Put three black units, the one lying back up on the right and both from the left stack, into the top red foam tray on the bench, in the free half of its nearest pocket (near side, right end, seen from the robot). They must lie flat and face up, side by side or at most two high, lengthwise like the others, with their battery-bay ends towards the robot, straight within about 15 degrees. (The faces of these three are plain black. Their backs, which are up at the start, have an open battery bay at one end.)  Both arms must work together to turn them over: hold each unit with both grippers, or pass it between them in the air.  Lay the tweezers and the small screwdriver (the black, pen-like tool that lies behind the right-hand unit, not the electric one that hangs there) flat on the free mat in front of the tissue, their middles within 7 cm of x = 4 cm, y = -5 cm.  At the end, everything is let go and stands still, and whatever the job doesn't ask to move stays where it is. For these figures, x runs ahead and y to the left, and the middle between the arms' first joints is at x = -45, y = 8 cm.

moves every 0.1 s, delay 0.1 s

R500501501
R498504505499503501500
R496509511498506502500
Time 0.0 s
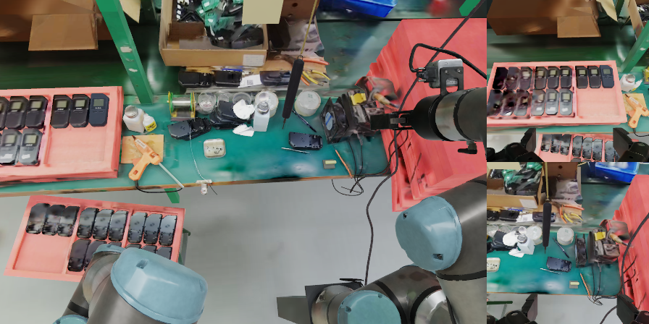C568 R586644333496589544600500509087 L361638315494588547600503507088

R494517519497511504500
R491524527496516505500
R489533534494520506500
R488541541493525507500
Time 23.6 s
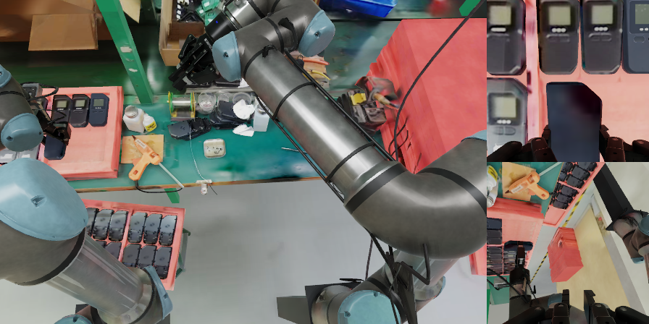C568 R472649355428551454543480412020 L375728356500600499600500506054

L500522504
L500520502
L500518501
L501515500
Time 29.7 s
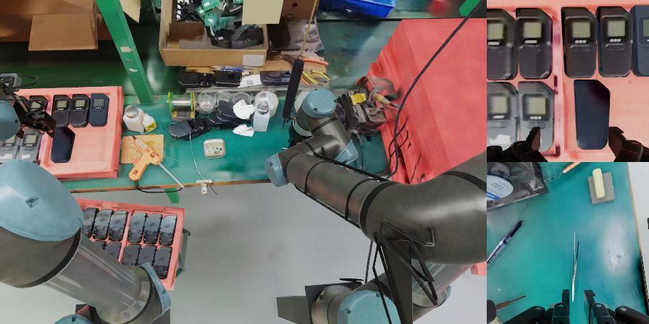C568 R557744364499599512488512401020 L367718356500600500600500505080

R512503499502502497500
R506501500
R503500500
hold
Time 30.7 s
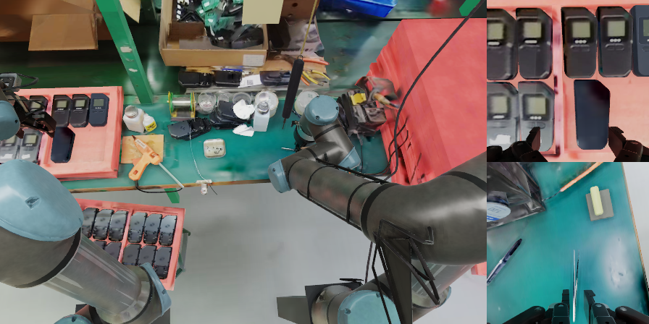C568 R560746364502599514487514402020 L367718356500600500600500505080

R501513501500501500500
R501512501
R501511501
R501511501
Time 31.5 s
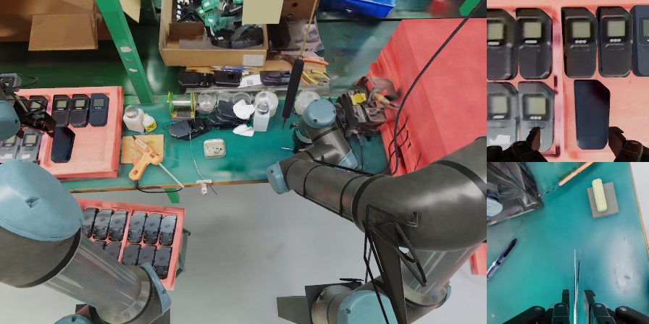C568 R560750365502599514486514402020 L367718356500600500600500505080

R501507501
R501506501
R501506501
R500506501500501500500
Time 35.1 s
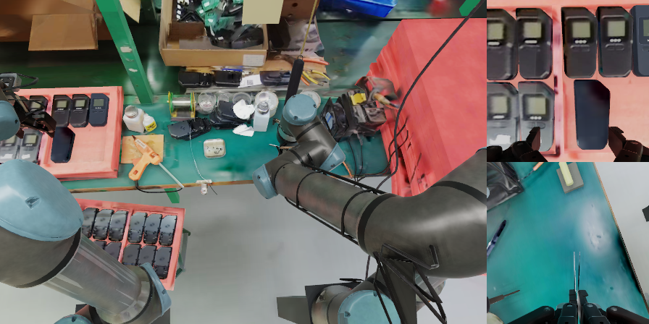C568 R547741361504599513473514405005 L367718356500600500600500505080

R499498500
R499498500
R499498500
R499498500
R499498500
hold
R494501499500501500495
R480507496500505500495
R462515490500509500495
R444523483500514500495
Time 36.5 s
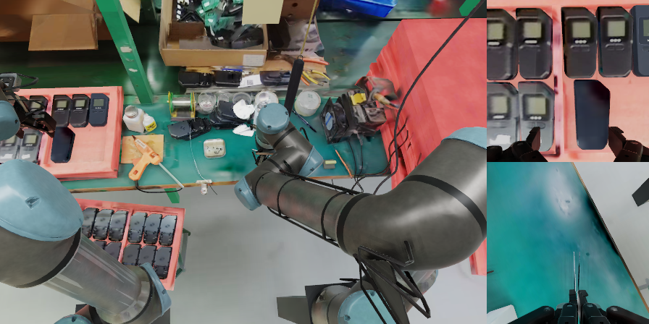C568 R527748355506599512457514411005 L367718356500600500600500505080

R477512490500506500495
R488507495500503500495
R495504497
R498503499
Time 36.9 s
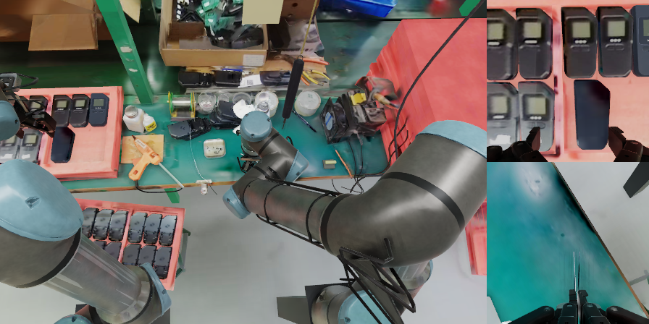C568 R523750353507599512454514412005 L367718356500600500600500505080

R499502499
R500502500
R500502500
R500502500
R500502500
R500502500
R501502500
hold
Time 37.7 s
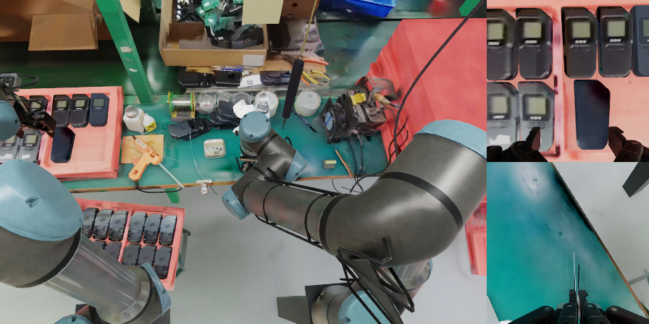C568 R523750353507599512454514412005 L367718356500600500600500505080

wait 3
R501505500
R501509500
R501511500
R501510500
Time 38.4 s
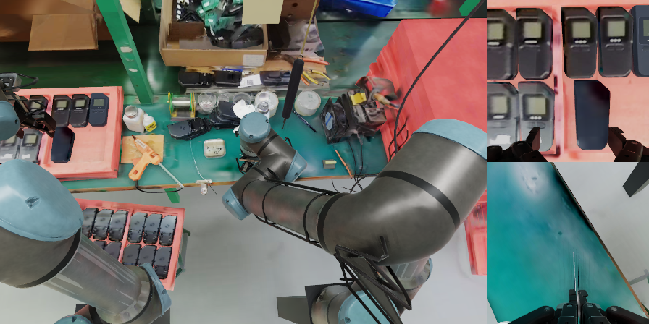C568 R523752353507599512454514412005 L367718356500600500600500505080

R500508500
R500506500
R500504500
R500503499
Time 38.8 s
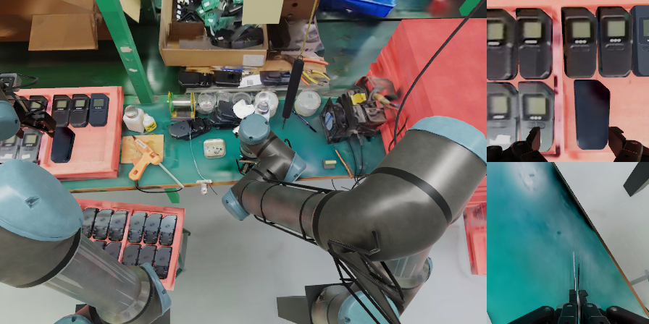C568 R523754353507599512454514412005 L367718356500600500600500505080

R501502499500500500515
R501501499500500500515
R500496499500500500515
R500491500500500500515
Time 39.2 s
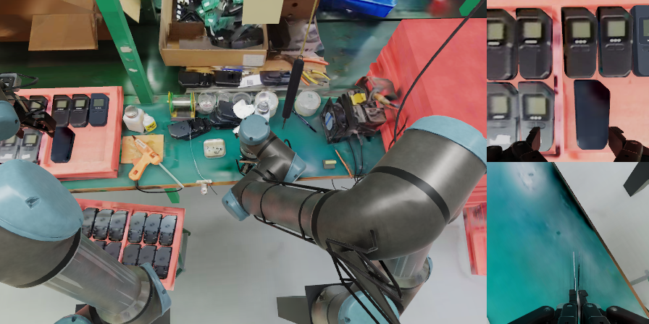C568 R523754353507599512454514412008 L367718356500600500600500505080

R503480502500500500511
R505470505
R507469508
R509470510
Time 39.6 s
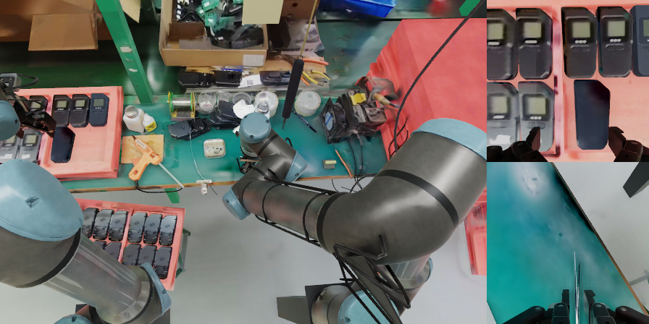C568 R524750354507599512454514412020 L367718356500600500600500505080

R508478508
R505485506
R503491504
R501495502
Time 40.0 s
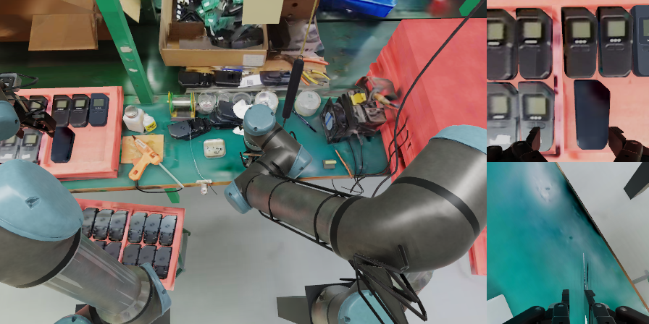C568 R526745355507599512454514412020 L367718356500600500600500505080

R500497501
R500498501
R500498501
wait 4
R511501512501503500500
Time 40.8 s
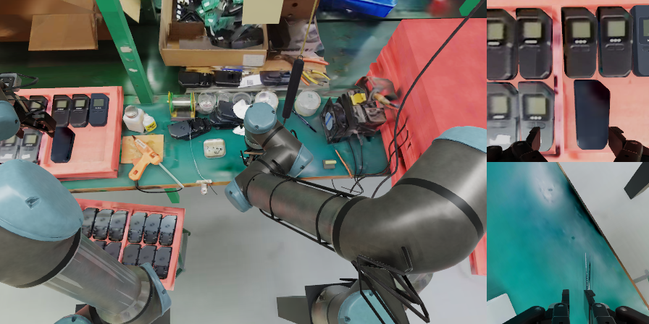C568 R526744356507599512454514412020 L367718356500600500600500505080

R540504541503511498500
R582509576506520496500
R577509571505519496500
R611513587507525495500
R587511564505519496500
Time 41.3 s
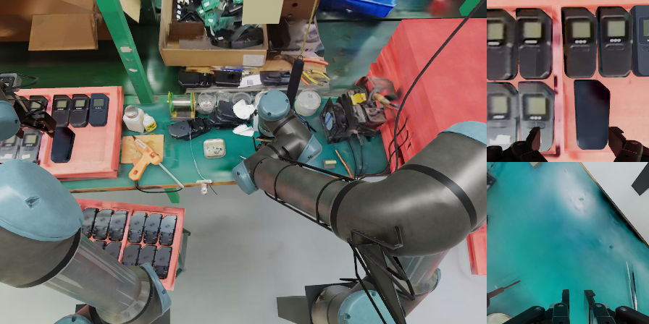C568 R542746371511598515442519420020 L367718356500600500600500505080

R606513567506522495500
R598512555505519495500
R576510540503514496500
R551507525502509497500
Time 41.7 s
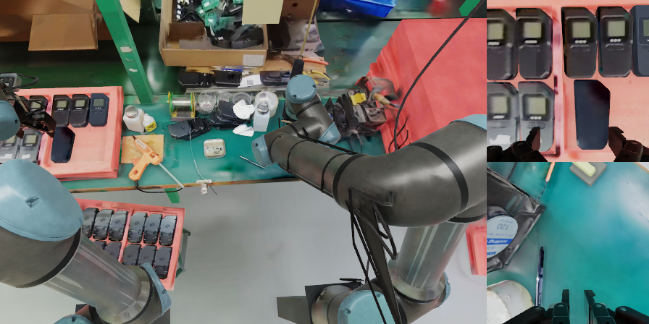C568 R566748386518597517431524432020 L367718356500600500600500505080

R529505513501505499500
R514503506
R507503503
R503502501
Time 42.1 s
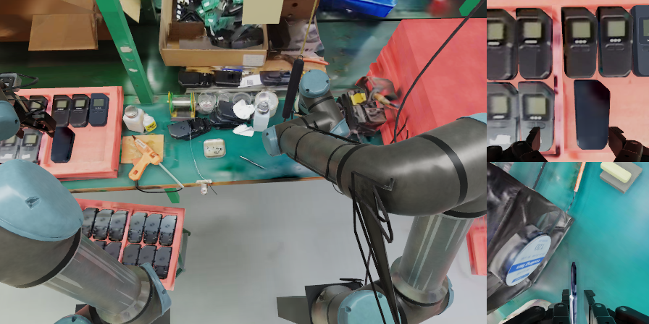C568 R573749390519597517428526436020 L367718356500600500600500505080

R501502500
R500502500
R500502500
R500502500
R500502500
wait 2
R500502500500500500494
R501503500500500500494
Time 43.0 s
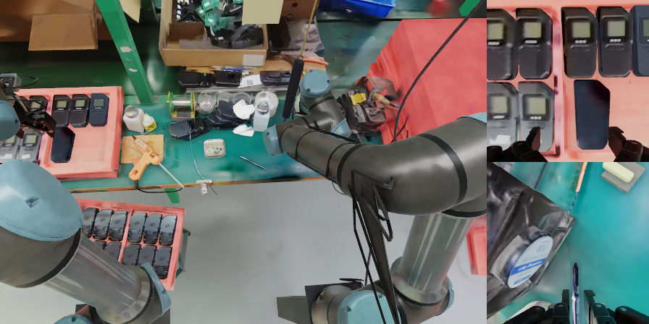C568 R573749390519597517428526436020 L367718356500600500600500505080

R501503500500500500494
R501504500
R501504500
R501504500
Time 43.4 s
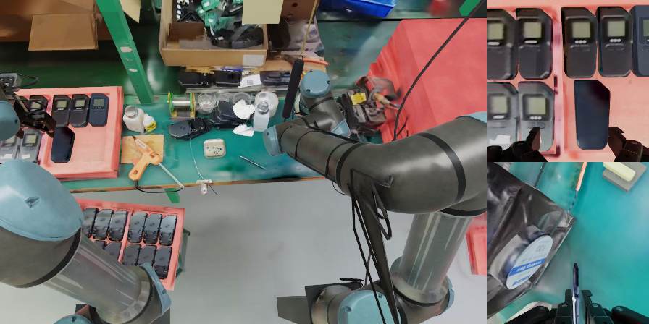C568 R573750390519597517428526436014 L367718356500600500600500505080

R501504500
R501504500
R501504500
R501504500
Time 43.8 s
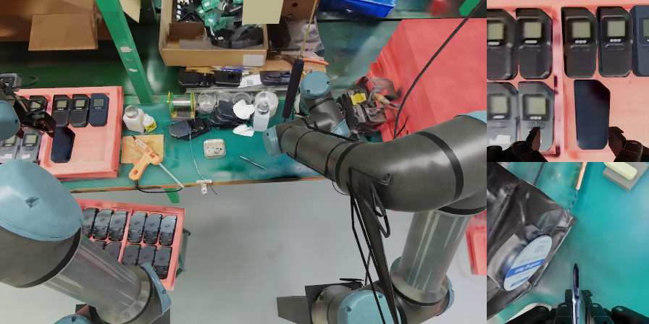C568 R573751390519597517428526436014 L367718356500600500600500505080

R501504500
R501504500
R501504500
R501504500500501500500
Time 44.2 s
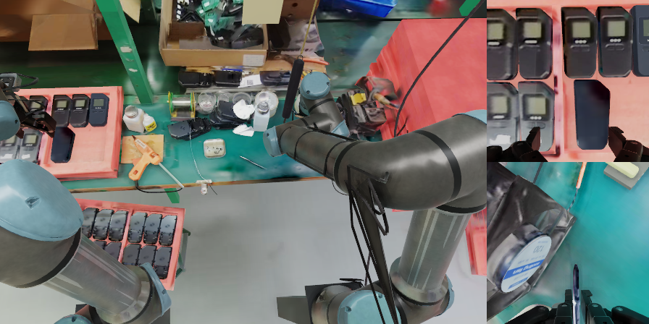C568 R573752390519597517428526436014 L367718356500600500600500505080

R501504500
R501504500
R501504501
R501503501
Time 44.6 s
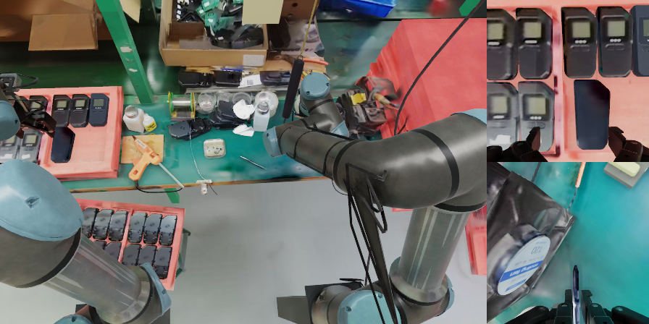C568 R574753390519597517428526436014 L367718356500600500600500505080

R501503501
R501503501
R501503501
R501504501
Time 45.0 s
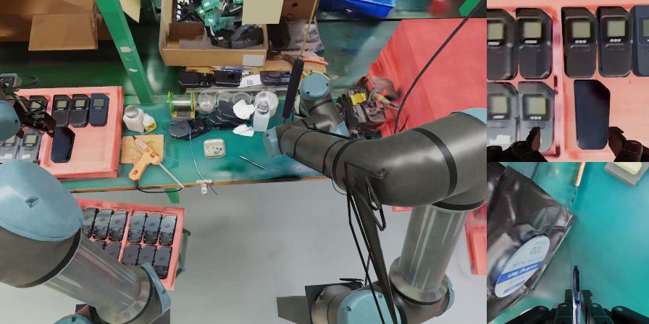C568 R574754390519597517427526436014 L367718356500600500600500505080

R501504501
R501504501
R501503500
hold
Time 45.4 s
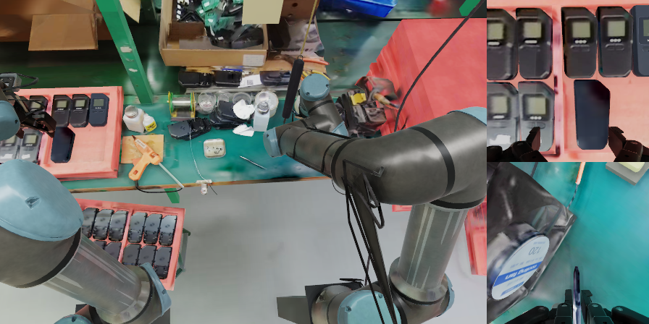C568 R574755391519597517427526436014 L367718356500600500600500505080

R500500500
hold
R500499500
hold
R500499499500500500486
R500499499500500500486
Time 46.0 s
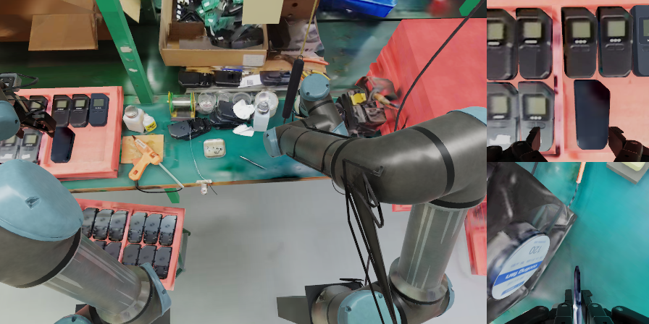C568 R574755391519597517427526436014 L367718356500600500600500505080

R500500499500500500486
hold
R501498497500501500491
R501497494500501500491
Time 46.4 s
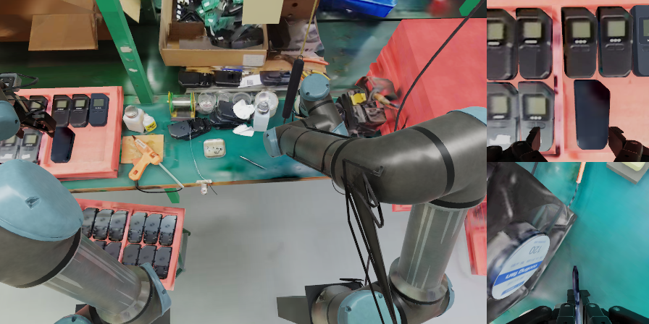C568 R574755391519597517427526436009 L367718356500600500600500505080

R502494489500502500491
R503492484500503500491
R503490482500504500491
R503489480500504500491
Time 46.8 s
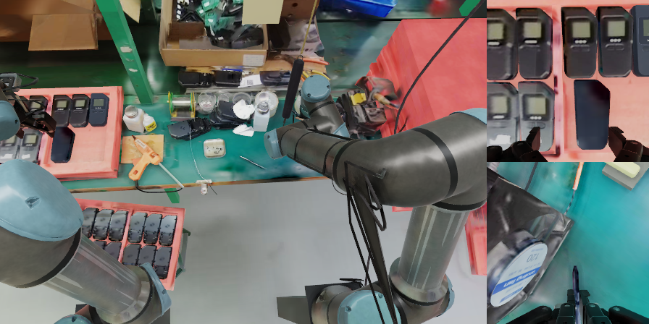C568 R575754388519597517426526438009 L367718356500600500600500505080

R503488479500503500491
R503487478500503500491
R503488480
R504481472500500500491
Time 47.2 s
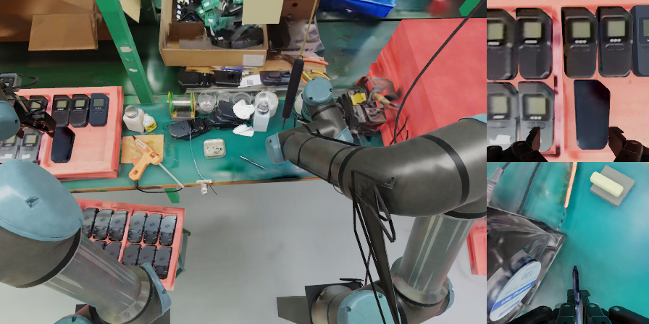C568 R576751383520597516424526440009 L367718356500600500600500505080

R505474464500497500491
R506466457500493500491
R506461451500490500491
R505464456500490500491
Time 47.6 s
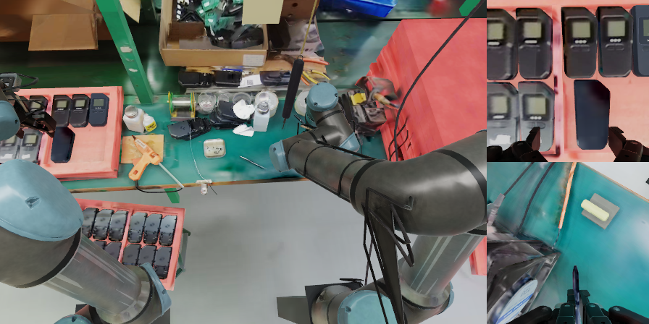C568 R577745375519597517426526438009 L367718356500600500600500505080

R504469463500490500491
R503479474500493500491
R502487484500495500491
R501493491
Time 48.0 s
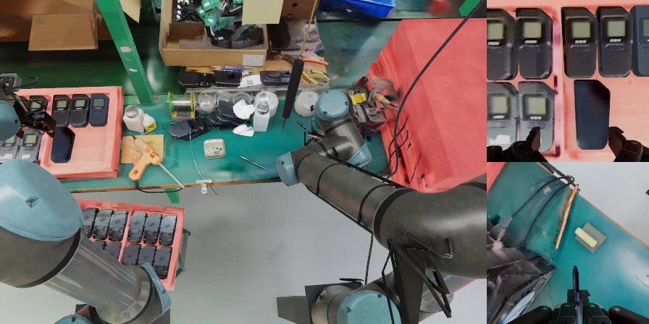C568 R578738367518597518431526433009 L367718356500600500600500505080

R500496495
R500498497
R499498498
hold
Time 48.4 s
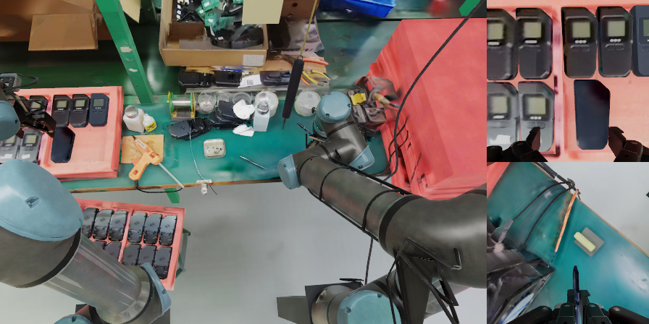C568 R578738366518597518432526432009 L367718356500600500600500505080

hold
R486503499500498500491
R454513497500491500491
R413526492500483500491
R379538483500476499491
R396533484500479499491
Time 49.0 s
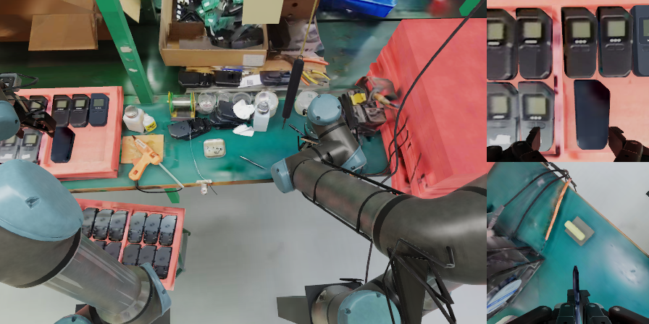C568 R565741365516597520438526426009 L367718356500600500600500505080

R393534476500478499491
R413528476500482499491
R437521480500487500491
R460514486500492500491
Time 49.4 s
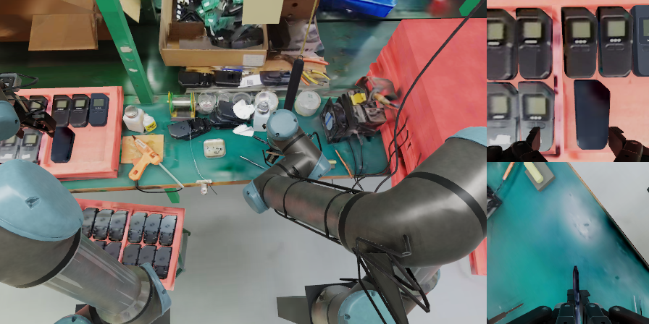C568 R539749360513597523452526416009 L367718356500600500600500505080

R478508492500496500491
R490504496
R495502498
R498501499
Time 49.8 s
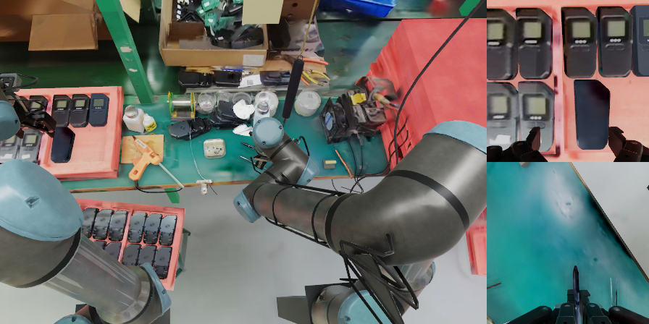C568 R535751359512597523455526415009 L367718356500600500600500505080

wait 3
R500505500
R500509500
R500510500
R500510499
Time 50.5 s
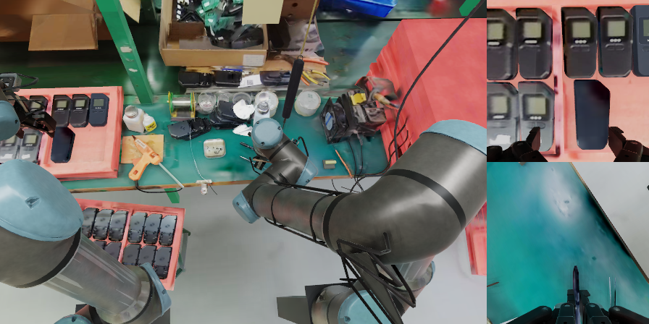C568 R535752359512597523455526415009 L367718356500600500600500505080

R501508499
R501506499
R501505500
R501503500
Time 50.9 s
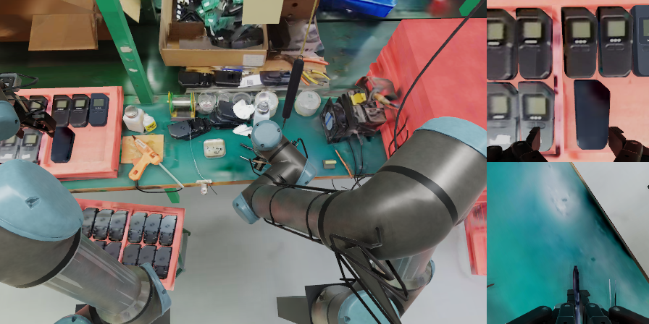C568 R535754359512597523455526415009 L367718356500600500600500505080

R500502500500500500514
R500501500500500500511
R501497500500500500511
R501493500500500500511
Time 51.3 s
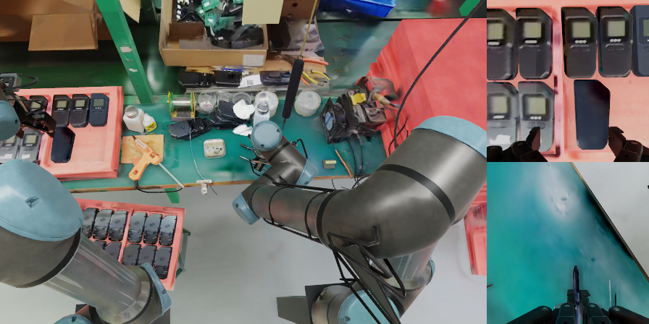C568 R535754359512597523455526415010 L367718356500600500600500505080

R496482501500500500540
R492472503500500500540
R478462507500500500540
R466455511500500500540
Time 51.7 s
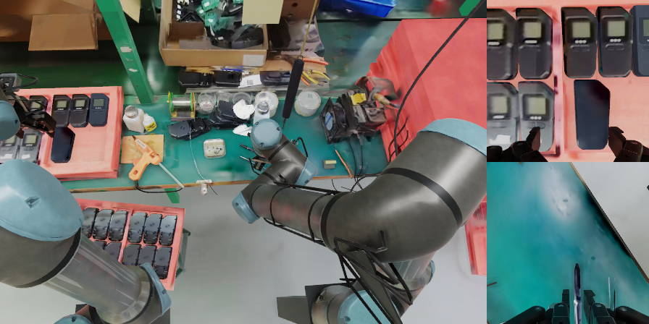C568 R534750359512597523455526415028 L367718356500600500600500505080

R452451515500500500539
R443449518500500500525
R436448520500500500511
R433448521500500500507
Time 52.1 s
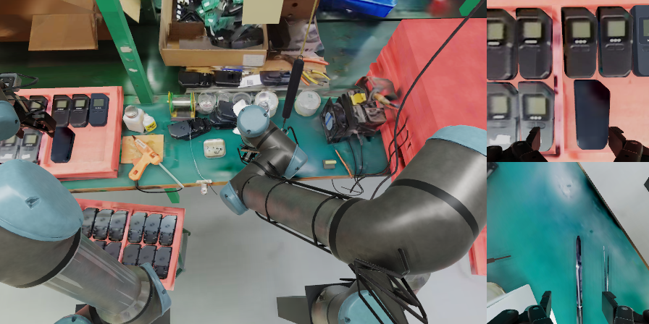C568 R522739363513597523455526415063 L367718356500600500600500505080

R433449521
R435451520
R447461516
R457469513
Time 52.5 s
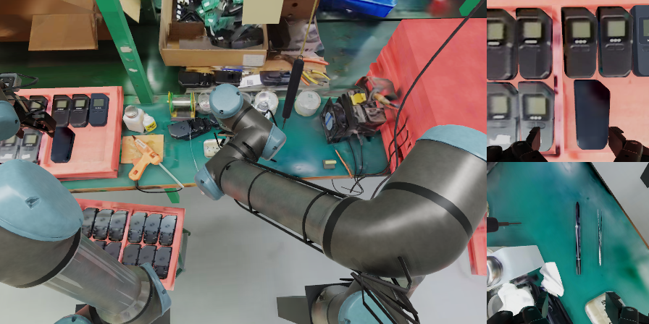C568 R506727368513597523455526415067 L367718356500600500600500505080

R472479508
R483487505
R491493503
R496497501
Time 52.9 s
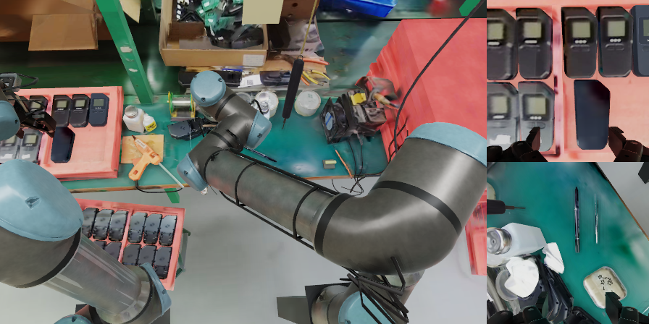C568 R500722370513597523455526415067 L367718356500600500600500505080

R498498501
hold
hold
hold
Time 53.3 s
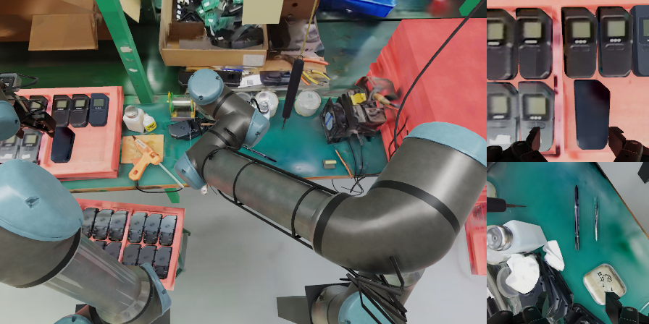C568 R499722370513597523455526415067 L367718356500600500600500505080

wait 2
R498502501500498499500
R488505504499494494500
R473511509498487488500
R456517513496479481500
R440523516494472474500
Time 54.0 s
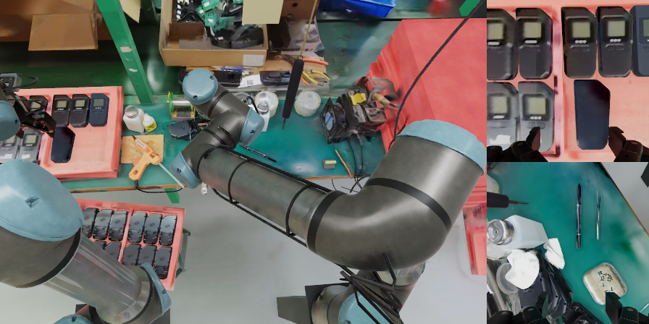C568 R494724372519596522465528411067 L367718356500600500600500505080

R427529515492466468500
R419533513491461464500
R416536509490459462500
R418537504490459462500
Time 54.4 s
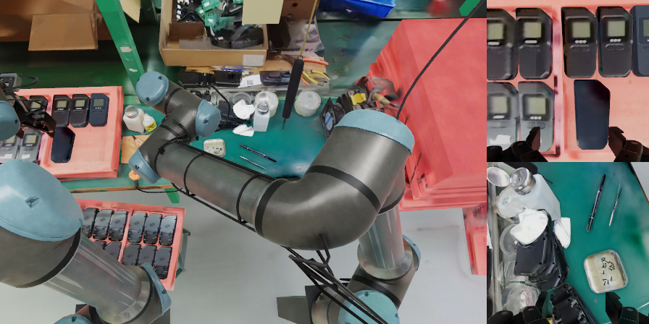C568 R478730376535590524496527404067 L367718356500600500600500505080

R424535499490462464500
R436531496491467469500
R452524495493475476500
R469516496495484484500
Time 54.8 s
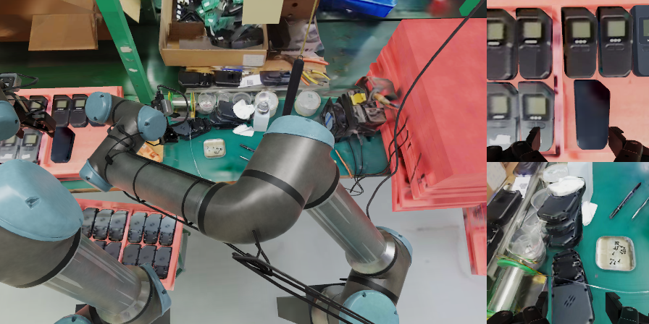C568 R460739376553579531534514407067 L367718356500600500600500505080

R482510498497491491500
R490505499498495495500
R495503499499498498500
R498501500
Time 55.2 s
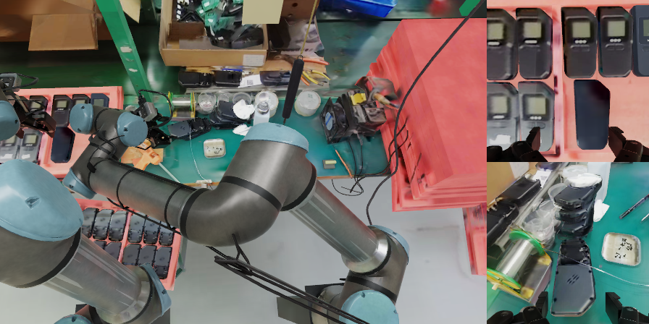C568 R456740375555577532540510409067 L367718356500600500600500505080

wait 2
R502504501
R504506502
R506509503
R508510504
